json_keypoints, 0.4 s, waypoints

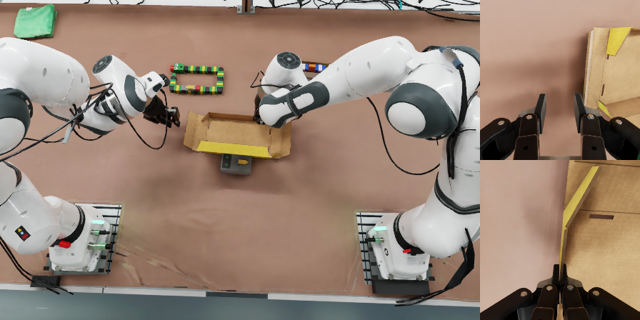R 424 -56 30, 0 22 -97, -100 1 1, 4. L 372 247 74, -3 -36 -93, -7 -93 36, 34. Camera -142 -15 1094, 35 1 -94, 2 -100 -1
{"right": {"points": [424.9, -82.7, 147.3, 436.4, -55.9, 30.3, 412.5, -55.6, 30.5]}, "left": {"points": [375.3, 290.9, 186.1, 370.2, 222.4, 84.1, 373.9, 272.5, 64.5]}}

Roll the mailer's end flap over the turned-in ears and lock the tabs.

{"right": {"points": [423.4, -81.9, 144.3, 433.2, -54.3, 27.5, 413.1, -54.2, 27.5]}, "left": {"points": [378.9, 288.8, 180.1, 372.7, 218.9, 79.0, 376.8, 268.9, 58.7]}}
